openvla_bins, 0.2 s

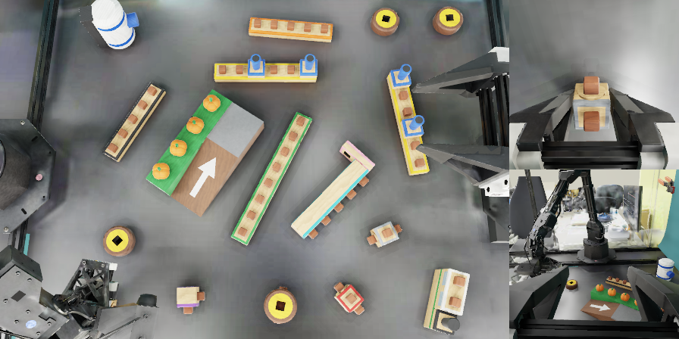R 186 -55 462, -100 -6 -5, 5 -96 28, 61. L -247 232 737, 4 25 97, -15 96 -24, 31. Camera 774, -4 -25 -97

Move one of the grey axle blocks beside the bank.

128 128 128 128 128 128 255 129 127 124 128 128 128 0
